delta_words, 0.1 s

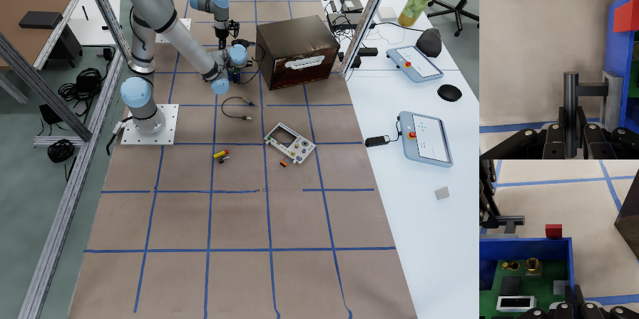R 2 952 1127, 4 77 64, 100 0 -6, 5. L -97 959 1243, -1 100 -1, -6 -1 -100, 14. Camera 1006, 0 87 49, 100 0 0

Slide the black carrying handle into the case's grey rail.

R right 0 close 5 L right 4 near 1 tipaway 0 close 14
